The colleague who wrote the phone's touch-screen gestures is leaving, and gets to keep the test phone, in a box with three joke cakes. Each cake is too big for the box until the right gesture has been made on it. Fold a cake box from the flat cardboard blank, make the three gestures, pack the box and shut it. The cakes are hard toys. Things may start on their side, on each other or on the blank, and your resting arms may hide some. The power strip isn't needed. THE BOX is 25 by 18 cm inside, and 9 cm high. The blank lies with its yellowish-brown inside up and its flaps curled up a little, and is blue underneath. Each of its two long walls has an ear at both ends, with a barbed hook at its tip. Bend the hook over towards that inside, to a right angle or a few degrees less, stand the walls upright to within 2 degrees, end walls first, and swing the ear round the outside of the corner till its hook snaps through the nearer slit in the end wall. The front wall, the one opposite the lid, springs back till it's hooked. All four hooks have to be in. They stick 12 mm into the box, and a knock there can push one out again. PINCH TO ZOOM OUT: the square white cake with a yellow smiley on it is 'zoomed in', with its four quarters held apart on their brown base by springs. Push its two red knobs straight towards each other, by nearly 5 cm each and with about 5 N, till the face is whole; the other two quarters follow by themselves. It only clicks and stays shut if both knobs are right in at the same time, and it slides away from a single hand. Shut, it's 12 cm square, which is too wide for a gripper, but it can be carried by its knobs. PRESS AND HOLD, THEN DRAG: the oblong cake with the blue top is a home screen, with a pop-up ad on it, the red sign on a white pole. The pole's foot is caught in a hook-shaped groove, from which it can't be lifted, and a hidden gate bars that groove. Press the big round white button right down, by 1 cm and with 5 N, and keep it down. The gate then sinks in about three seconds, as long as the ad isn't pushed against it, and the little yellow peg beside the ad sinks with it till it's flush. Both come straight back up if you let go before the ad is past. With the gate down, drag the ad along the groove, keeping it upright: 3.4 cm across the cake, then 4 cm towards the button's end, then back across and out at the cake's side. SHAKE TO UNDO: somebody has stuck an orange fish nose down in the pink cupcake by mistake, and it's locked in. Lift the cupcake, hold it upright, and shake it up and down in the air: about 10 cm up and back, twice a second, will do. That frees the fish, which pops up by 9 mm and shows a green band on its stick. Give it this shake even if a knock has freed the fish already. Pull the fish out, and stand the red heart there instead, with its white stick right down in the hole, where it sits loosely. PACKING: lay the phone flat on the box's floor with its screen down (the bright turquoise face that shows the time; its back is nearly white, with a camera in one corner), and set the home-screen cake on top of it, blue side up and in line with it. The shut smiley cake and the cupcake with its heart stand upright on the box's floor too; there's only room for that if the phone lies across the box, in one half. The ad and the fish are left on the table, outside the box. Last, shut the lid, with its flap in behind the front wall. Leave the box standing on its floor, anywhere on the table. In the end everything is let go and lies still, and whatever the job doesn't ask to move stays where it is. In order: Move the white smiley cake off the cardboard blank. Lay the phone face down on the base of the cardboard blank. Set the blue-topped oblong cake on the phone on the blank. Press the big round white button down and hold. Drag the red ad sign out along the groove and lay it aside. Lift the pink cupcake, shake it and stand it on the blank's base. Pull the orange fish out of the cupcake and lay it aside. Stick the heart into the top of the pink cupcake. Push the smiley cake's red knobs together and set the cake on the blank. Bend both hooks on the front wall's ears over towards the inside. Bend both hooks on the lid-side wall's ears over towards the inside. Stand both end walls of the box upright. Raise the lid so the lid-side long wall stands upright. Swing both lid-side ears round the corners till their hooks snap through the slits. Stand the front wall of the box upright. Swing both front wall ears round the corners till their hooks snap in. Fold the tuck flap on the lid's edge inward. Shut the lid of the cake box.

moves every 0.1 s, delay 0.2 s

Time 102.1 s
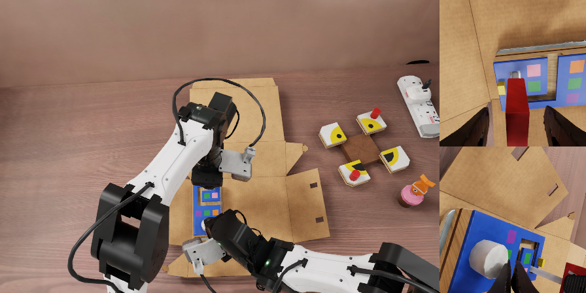C562 R485709311449563559472423557000 L486704333498600500495500400043

R502499497 L501504497
R501499497 L500504498
R501499497 L501504498
R501498497 L501504498
R501498497 L501504497
R501498498 L501504498
R501498497 L500504498
R501498497 L500504498
R501498498 L501504498
R501497497 L502506496498499501500
R501497496 L502508495498499502500
R501497496 L501508496498499502500
R502497496 L500508496498499502500
R502499497 L500505498
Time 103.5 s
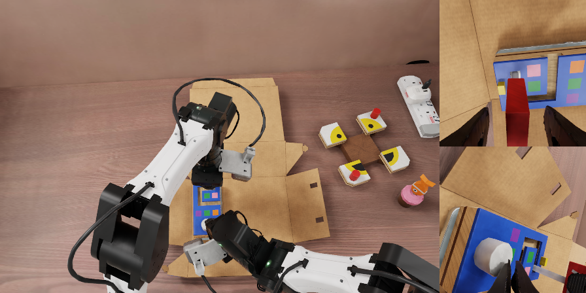C562 R485709311449563559471423557000 L486704333498600500495500400043

R501500498 L499504499499500501500
R501500498 L499504499
R501500498 L499504498
R501500498 L500504498
R501500498 L500504498
R501500498 L500504498
R501500498 L500504498
L500504498
L500504498
L499504499
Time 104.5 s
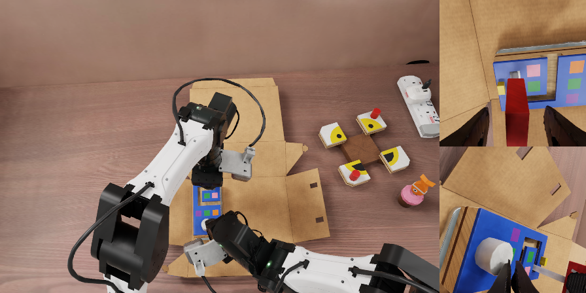C562 R485709310449563558471423557000 L486704333498600500495500400043

L499503499
L500503499
L500503499
L500503500
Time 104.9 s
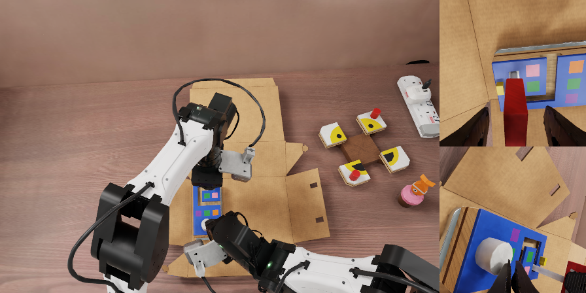C562 R485708310449563559472423557000 L486704333498600500495500400043

L500503500
L500502500
L500502500
L500502500
L500502500
L500502500
L500502500
L500504500
L500505500499499501500
L500505500
L500503500
L500500500
L500498501
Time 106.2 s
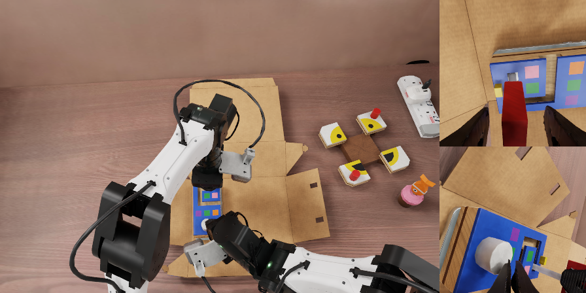C562 R485708310449563559472423557000 L486705332497600499495498400043

L500498501
L500498501
L500498501
L500498501
L500498501
L500498501
L500498501
L500498501
L500498501
L500498501
L500498502
L500498502
L501498502
R500504500 L501498502501500500492
R500506500 L501498502501500500492
R500510500 L500498502501500500488
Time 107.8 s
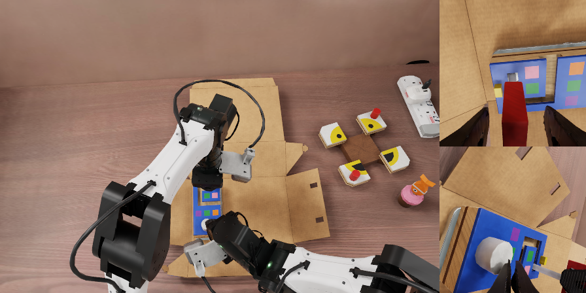C562 R485709310449563559472423557000 L486705332497600498496498400041

R499512501 L500498502501500500492
R500517500 L500498501501500500489
R501521500498500498500 L500498501501500500492
R501522499498500497500 L500498501501500500490
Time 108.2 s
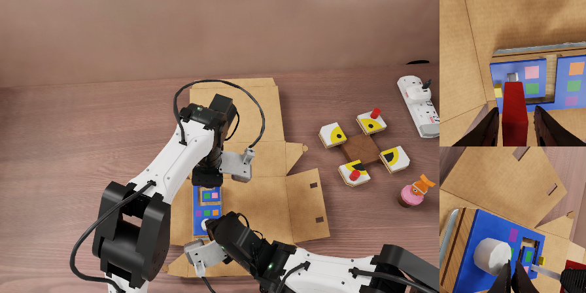C562 R485709310448561560473422556000 L486705332497600498496498400026

R502522499498500497500 L500498501501500500494
R503522498497500496500 L500498501501496500500
R504522497497500496500 L500498501501491500500
R505521497497500495500 L500498501501482500500
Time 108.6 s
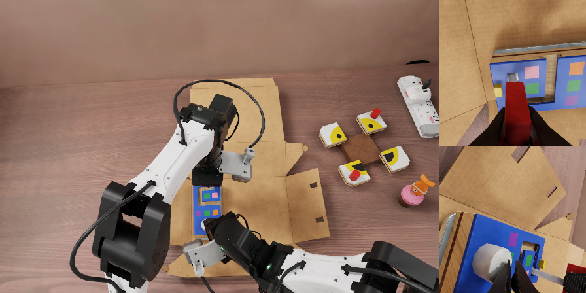C562 R484709311447559560475421555000 L486705332497600498496498400015

R505522497496500495500 L500498500501475500500
R505521497496499495500 L500498500501469500500
R505521497496499495500 L500498500501467500500
R505521496496499495500 L500498500501465500500
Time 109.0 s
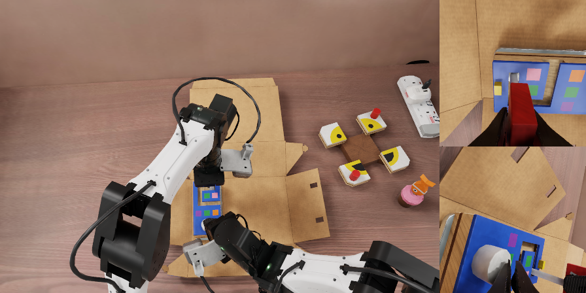C562 R484709311446559561475420555000 L486705332497600498513499401015

R505521497497500495500 L500498500501465500500
R505521497497500495500 L500498500501465500500
R505521497496499495500 L500498500501465500500
R505521497496499495500 L500498500501465500500
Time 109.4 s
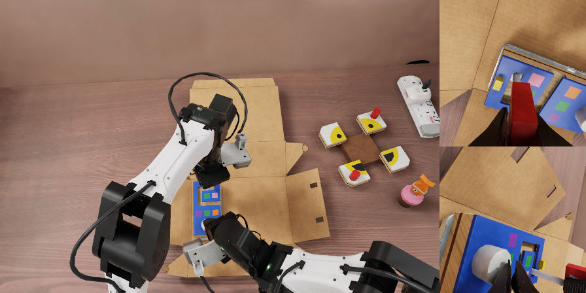C562 R484709311446559561475420555000 L486705333497600498545499411015

R505521496496499495500 L500498500501464500500
R505521497497500495500 L500498500501464500500
R505521497497500495500 L500498500501464500500
R505521496496499495500 L500498500501465500500
